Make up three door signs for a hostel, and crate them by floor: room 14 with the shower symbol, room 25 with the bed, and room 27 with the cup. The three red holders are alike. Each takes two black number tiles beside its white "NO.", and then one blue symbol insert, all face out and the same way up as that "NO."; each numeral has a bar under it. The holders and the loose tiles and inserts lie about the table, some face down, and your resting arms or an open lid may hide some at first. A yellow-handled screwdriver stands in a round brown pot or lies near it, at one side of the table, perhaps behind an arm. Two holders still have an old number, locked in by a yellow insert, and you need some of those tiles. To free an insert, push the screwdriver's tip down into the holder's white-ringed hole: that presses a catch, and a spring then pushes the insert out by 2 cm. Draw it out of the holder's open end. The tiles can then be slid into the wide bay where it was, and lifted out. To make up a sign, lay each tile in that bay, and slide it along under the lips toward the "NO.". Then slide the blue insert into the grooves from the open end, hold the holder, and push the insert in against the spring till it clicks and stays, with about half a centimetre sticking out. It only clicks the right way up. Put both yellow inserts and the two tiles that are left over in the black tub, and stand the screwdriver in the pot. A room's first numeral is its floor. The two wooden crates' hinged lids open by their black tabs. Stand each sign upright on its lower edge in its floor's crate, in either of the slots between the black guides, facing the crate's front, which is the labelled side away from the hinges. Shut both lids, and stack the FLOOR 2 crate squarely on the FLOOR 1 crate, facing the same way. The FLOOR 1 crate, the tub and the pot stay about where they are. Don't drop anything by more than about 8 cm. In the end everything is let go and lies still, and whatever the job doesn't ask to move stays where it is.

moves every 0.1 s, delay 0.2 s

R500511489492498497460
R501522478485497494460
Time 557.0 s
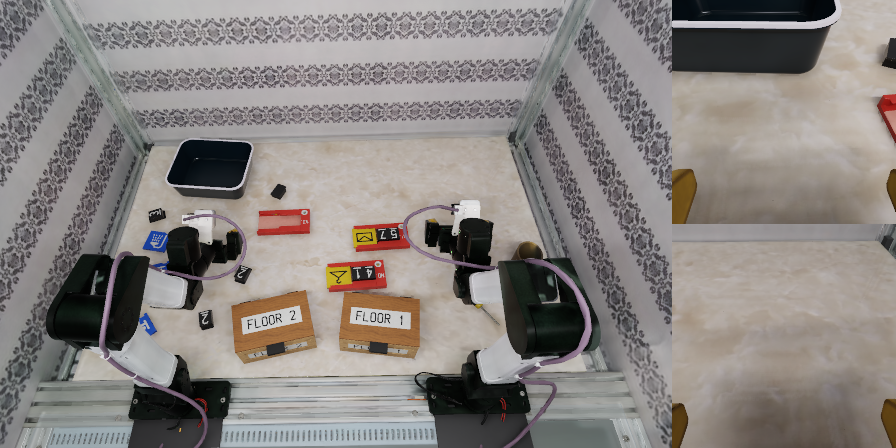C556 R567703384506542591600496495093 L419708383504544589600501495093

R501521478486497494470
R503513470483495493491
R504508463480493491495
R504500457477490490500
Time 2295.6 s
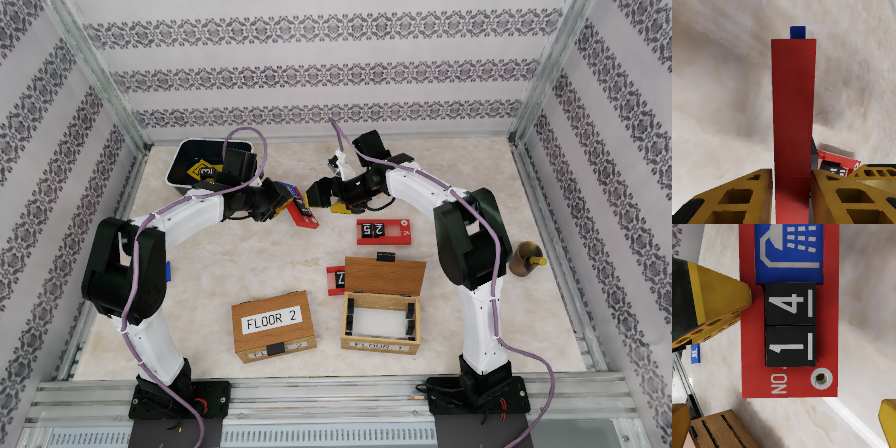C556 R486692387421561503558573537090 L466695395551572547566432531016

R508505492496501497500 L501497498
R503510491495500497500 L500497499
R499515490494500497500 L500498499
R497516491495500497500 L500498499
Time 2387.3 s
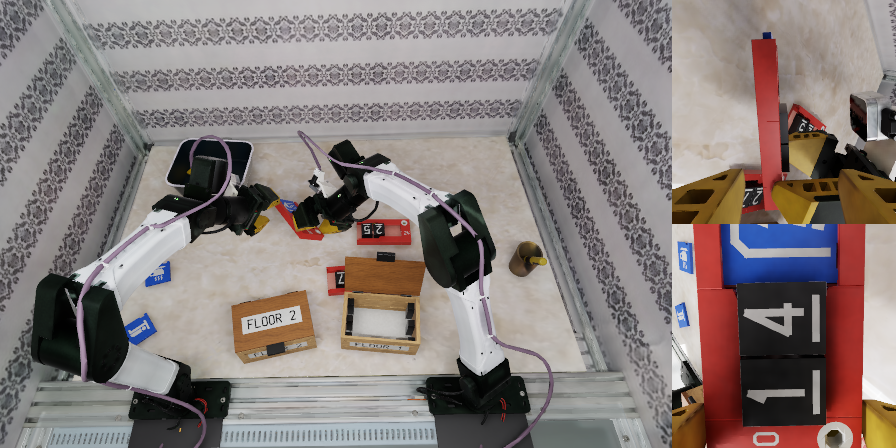C556 R478696373430570485563570534070 L460679377555568549553426542044

R500496501 L498512495495500503500
R500496501 L500516496494501503500
R500496501 L501518497495501503500
R500496501 L502520499495500503500
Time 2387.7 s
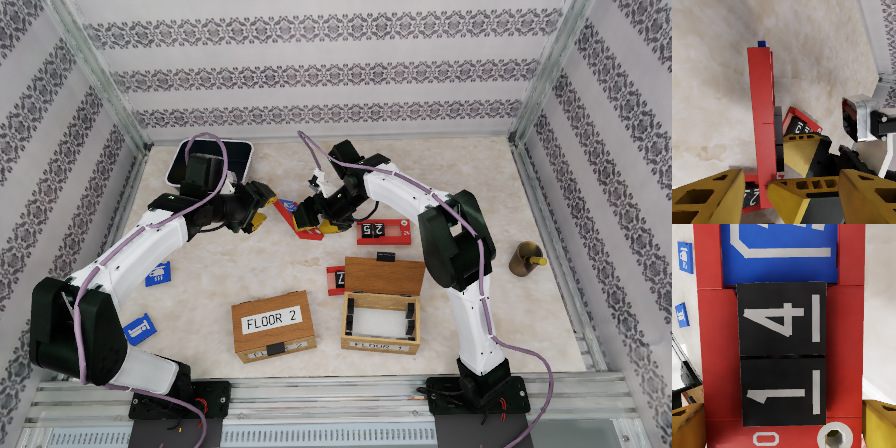C556 R478696373430570485563570534070 L459678377555567550553426541044

R499496501 L502520498494500503500
R500496501 L502520498494500503500
R500497501 L500521499494500503500
R499497501 L499521499494500503500
R499497501 L499520499494500503500
R500497501 L499517499495500503500
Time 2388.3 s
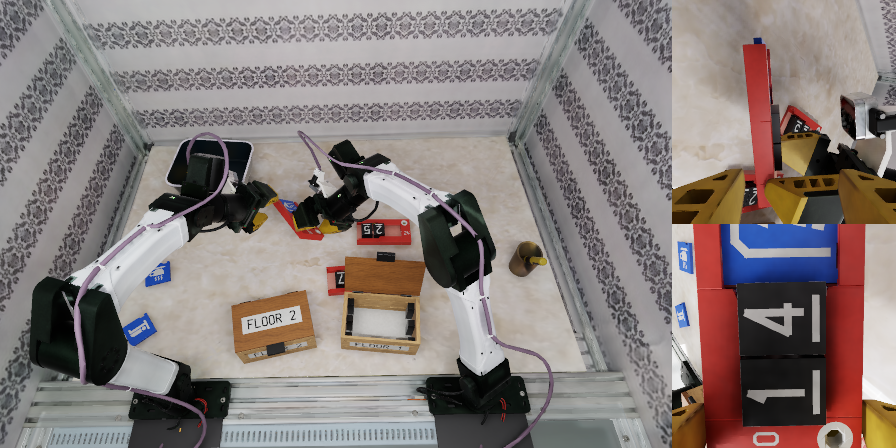C556 R478696373430570485563570534070 L460678377556567549553426541044

R500497500 L499511498497500502500
L499507497
L498505497
L498505497
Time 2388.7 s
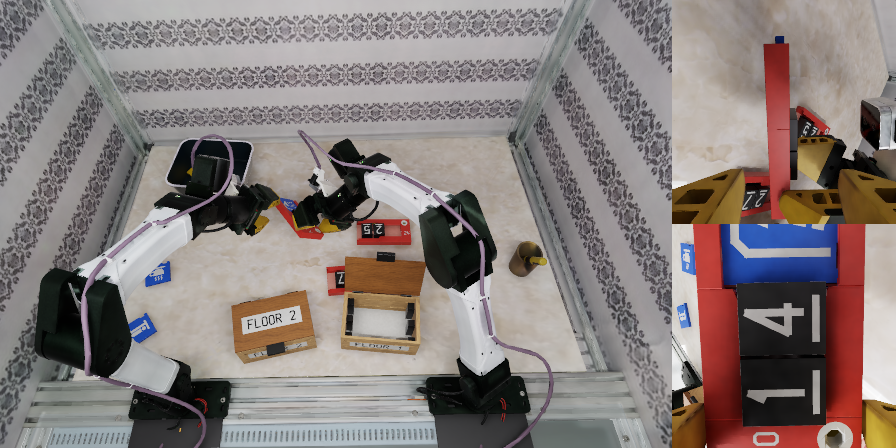C556 R478695373430570486563570534070 L460681378555569547554428543044

R500503500 L498505497
R500502500 L498504497
R500502500 L498504497
R500502500 L498504497
R500502500 L499504497
R500502500 L499504498
R500502500 L499503498
R500502500 L499502499
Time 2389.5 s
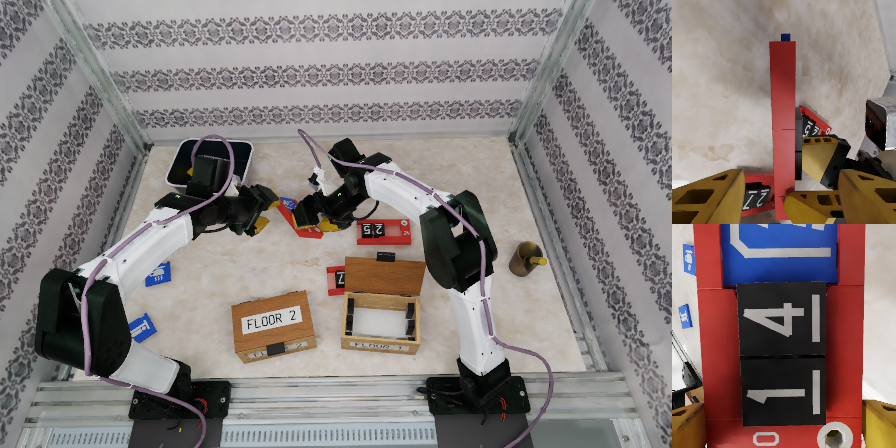C556 R478695374430570486563570535070 L460682377555570546555428543044

R500502500
R500502500
R500502500
R500502500
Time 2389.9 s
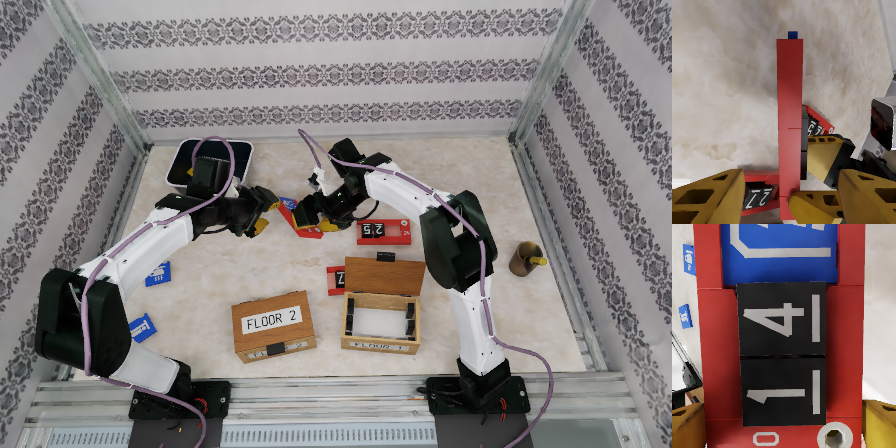C556 R478695374430570486563570534070 L460683377554570546555429544044

R500502500 L505502506502499499500
R500502500 L510504511504498497500
R500502500 L514509513503498497500
R500502500 L516510514503498497500
R500502500 L514507513503498497500
L512504512503498497500
L508500511503498497500
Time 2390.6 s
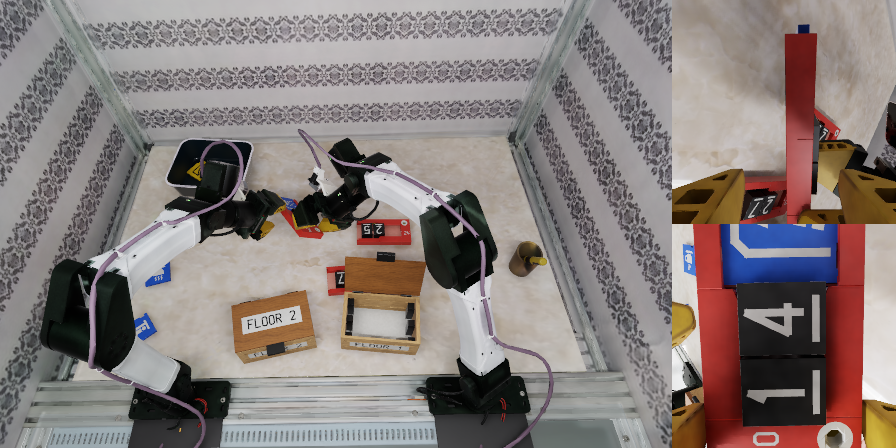C556 R478695374430570486563570534070 L463688378554571545556429543044

L508500510502498497500
L508501509501498497500
L508503508501498498500
L509504508
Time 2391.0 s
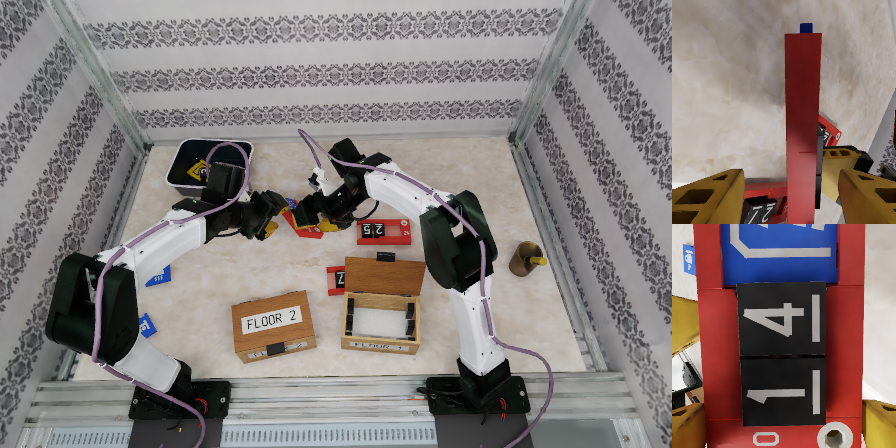C556 R478695374430570486563570534070 L465689379555570545556429543044

L508502508
L506500508501498498500
L504499507501498497500
L504497507501498497500
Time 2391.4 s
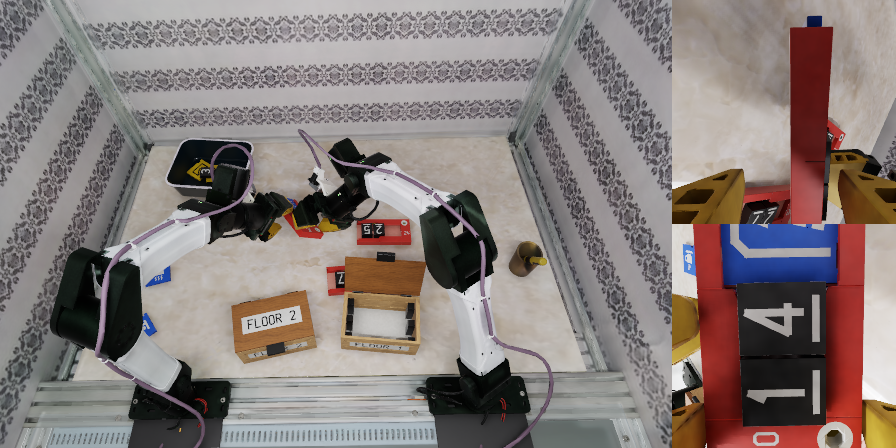C556 R478695374430570486563570534070 L466691379554571545556430544044

L504496507502498497500
L504496507502498497500
L504496507502498497500
L503496505
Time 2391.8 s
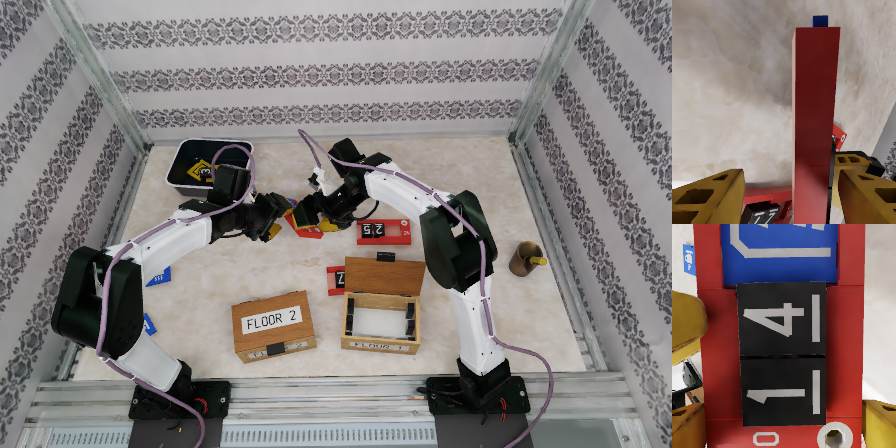C556 R478695374430570486563570534070 L466692380554571545556430544044

L503497504
L502498502
L501499501
hold
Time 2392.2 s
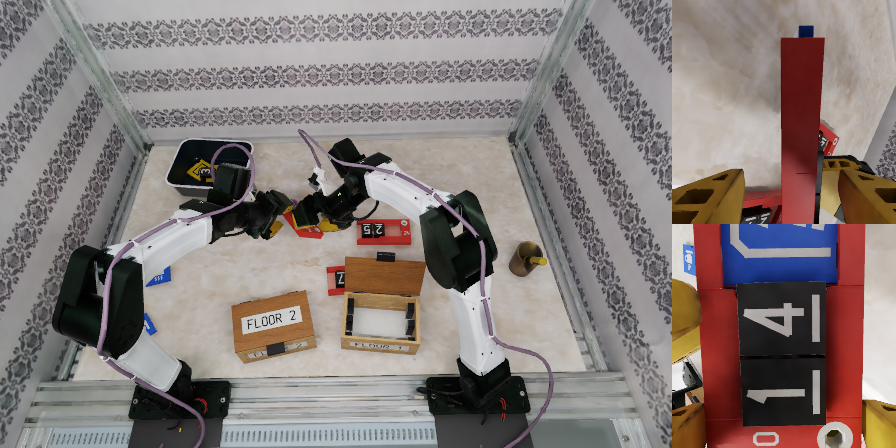C556 R478695374430570486563570534070 L467691381555569547553428544044

hold
hold
L500500500500501501464
L500500500500501501464
